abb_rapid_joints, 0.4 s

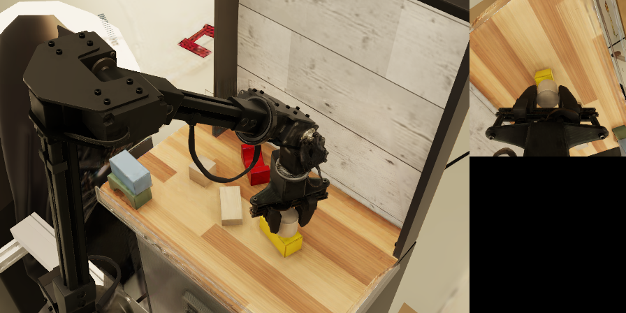R joints -9 8 30 1 52 -70, 277 -47 67, 0 -1 -100, -87 50 0, 28. Camera -99 -299 677, 50 45 -74, 67 -74 0
MoveAbsJ [-9.5,8.0,30.2,0.8,51.7,-70.2], vmax, fine, tool0;
g_MoveTo 28.3;

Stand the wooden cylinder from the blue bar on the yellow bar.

MoveAbsJ [-10.1,8.9,30.1,0.8,51.1,-70.7], vmax, fine, tool0;
g_MoveTo 0.0;
